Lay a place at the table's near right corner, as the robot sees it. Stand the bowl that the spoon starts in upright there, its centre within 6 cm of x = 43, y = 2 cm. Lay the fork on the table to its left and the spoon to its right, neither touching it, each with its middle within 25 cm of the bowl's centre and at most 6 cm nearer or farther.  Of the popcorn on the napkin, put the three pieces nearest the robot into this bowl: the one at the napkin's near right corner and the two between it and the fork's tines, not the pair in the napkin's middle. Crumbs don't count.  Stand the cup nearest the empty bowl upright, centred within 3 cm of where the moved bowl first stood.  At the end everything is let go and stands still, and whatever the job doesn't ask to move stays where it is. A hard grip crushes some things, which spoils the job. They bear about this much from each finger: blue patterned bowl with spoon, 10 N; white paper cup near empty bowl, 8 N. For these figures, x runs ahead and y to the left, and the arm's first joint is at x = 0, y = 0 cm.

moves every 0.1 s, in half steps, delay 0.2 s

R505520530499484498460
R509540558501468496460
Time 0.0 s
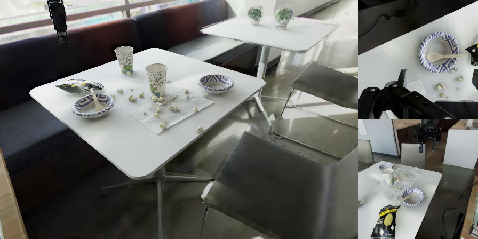C534 R419543410486599509460486590086e360440315

R507566586502442493460
R504586603500426492460
R501596608500414492464
R498598609500410492473
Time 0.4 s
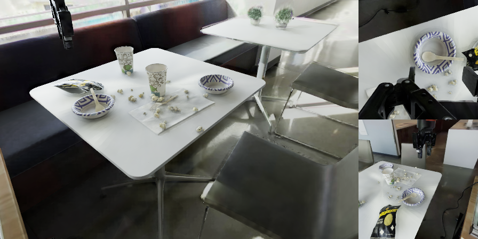C534 R418551419488599507437487577052e367440322

R497598607502408491483
R496596606502406491492
R496594604502406491500
R496592604502406491500
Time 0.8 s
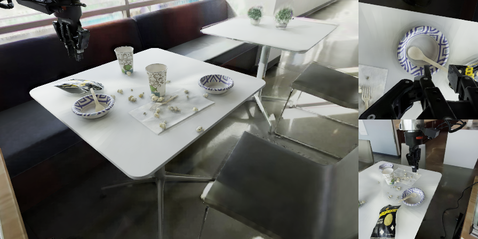C534 R416564430490599503412490546030e376441335

R496592606503406491500
R495592606503406491500
R493588600503406491500
R489584593503408491500
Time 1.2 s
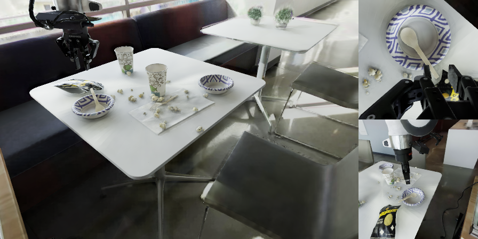C534 R414578442494600500400494500030e385446349

R487564567504422493500
R487544539505434494500
R495522525503458495500
R503504516503476497500
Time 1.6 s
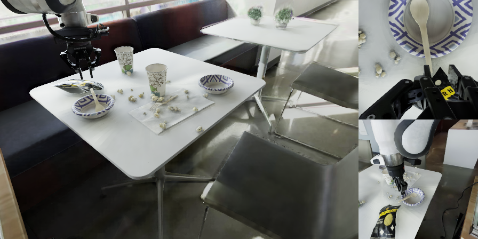C534 R410589451498600499408498460030e391451360

R507494517503486497500
R507492517503492497500
R507494515503494497500
R507494515503494497500
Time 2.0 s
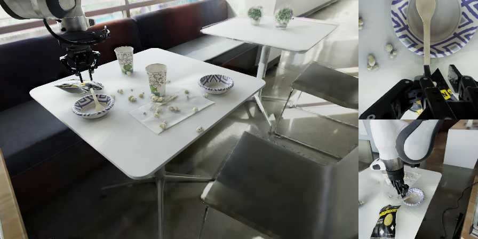C534 R410591451499600498412498453030e392452361

R506496513
R503498510
R502500506
hold
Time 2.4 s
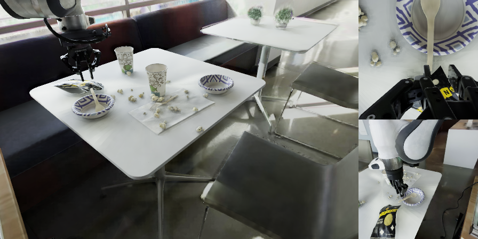C534 R411590453500600500413500451030e392452361

hold
hold
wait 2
R506526521
R510554541500502500500
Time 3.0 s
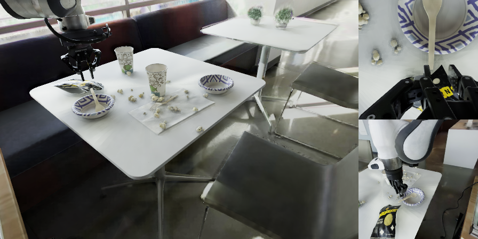C534 R411590453500600500413500450030e393453362

R509574537
R506590525
R500578500498506501500
R499558482499506498500
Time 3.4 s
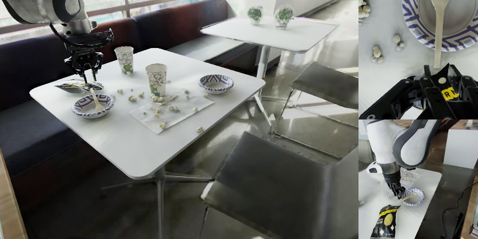C534 R411598457499600500414500449030e395457367

R501530481499506498500
R502508485499506496500
R502496487499506496500
R503492489501506496500
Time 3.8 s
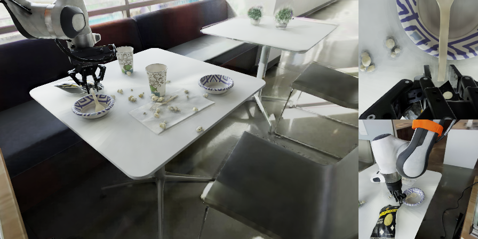C534 R411606456498600500414498449030e398461371

R503492489501506496500
R504494486499506496500
R502494487499506496500
R500492487
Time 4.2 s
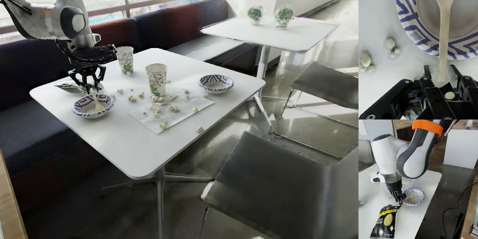C534 R411606456499600500413499450030e398461371

R501492489
R500492494
R501494496
hold
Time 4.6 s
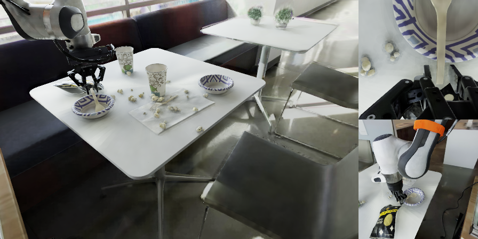C534 R411605455500600500413500452030e397460371

hold
hold
R501504502
R501504502
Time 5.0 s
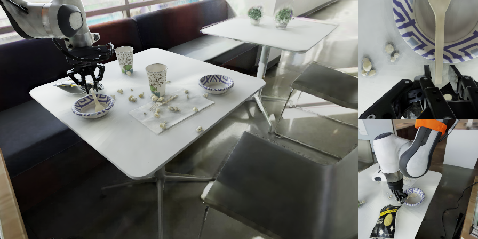C534 R411604454500600500412500452030e396460370

R501504502
R499504502
R499504502
R499504502
R499504502
R499504502501500502470
R499504502501500502470
R499504502501500502473
R501502502501500502483
R501502502501500502492
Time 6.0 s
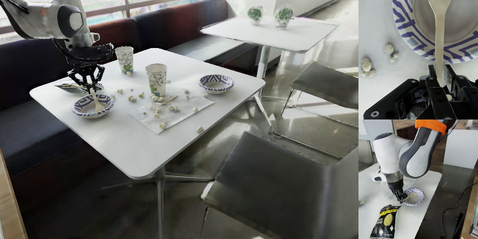C534 R411605454500600500412500452009e396460370

R501502502501500502492
R501500502501500502492
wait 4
R499484502
R497468503
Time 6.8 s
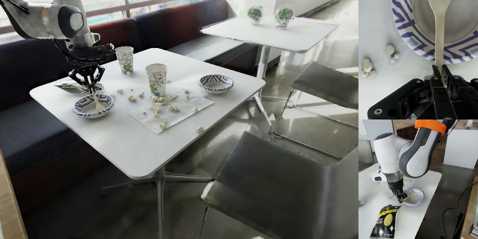C534 R411605454500600500412500452008e397460370

R497438503
R498408499
R498414494
R498432488
